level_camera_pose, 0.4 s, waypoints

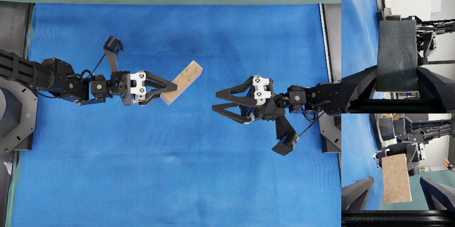R 108 652 168, -100 3 -2, -3 -99 13, 69. L 3 665 203, 99 8 6, 9 -99 -11, 46. Camera 811, 0 98 21, 100 0 0
R527663292400503498497401513069 L501666301599508506509401489046

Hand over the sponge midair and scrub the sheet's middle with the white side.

R524665293400501499499400500069 L498665293600501499501400500035
